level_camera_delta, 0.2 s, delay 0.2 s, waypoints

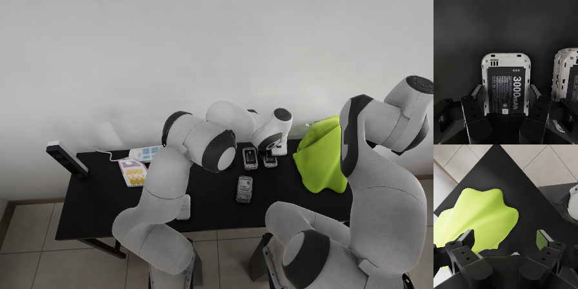R 470 778 438, 2 100 2, -65 3 -76, 85. L 232 1111 606, 0 100 0, -100 0 -6, 60. Camera 1129, -2 85 52, 100 2 0

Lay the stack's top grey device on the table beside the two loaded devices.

R500500500500499500500 L498498500500500500466
